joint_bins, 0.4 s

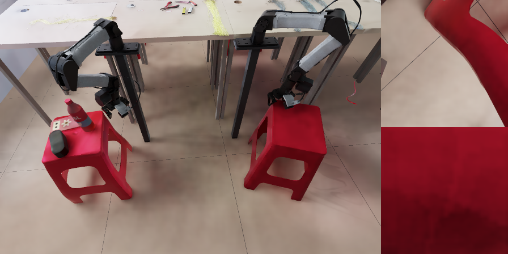R joints -118 171 55 18 -4 42, -83 -517 -323, 12 9 -99, -34 94 5, 98. L joints 148 189 43 60 10 -82, -93 435 -344, 3 19 -98, -76 64 10, 98. Camera -954 8 550, 63 -1 -78, -4 -100 -2

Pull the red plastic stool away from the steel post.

130 113 114 128 128 129 255 100 134 136 145 145 110 255
